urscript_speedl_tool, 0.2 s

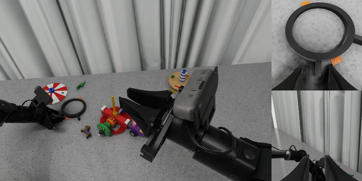R -9 255 205, -85 -2 52, 52 5 85, 19. L -308 638 430, 45 77 46, 72 0 -70, 31. Camera 654, 0 75 66, 100 0 0

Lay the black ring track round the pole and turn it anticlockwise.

speedl(in_tool([0.000, 0.000, 0.000, 0.00, 0.00, 0.00]), a=5) # right
rq_move(207) # right
speedl(in_tool([0.000, 0.000, 0.000, 0.00, 0.00, 0.00]), a=5) # left
rq_move(176) # left
